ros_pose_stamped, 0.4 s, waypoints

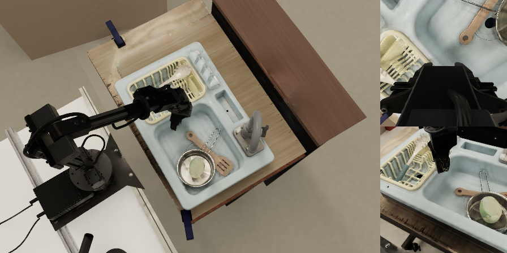R 260 6 116, 15 6 -99, -69 -70 -15, 30. Camera 110 -278 1031, 16 25 -96, 84 -54 0
pose: {position: {x: 0.2602, y: 0.0063, z: 0.1161}, orientation: {x: -0.921, y: 0.381, z: -0.059, w: 0.059}}
gripper: {position: 0.0302}

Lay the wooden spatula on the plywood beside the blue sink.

pose: {position: {x: 0.2660, y: -0.0295, z: 0.0988}, orientation: {x: -0.857, y: 0.514, z: -0.031, w: 0.028}}
gripper: {position: 0.0370}
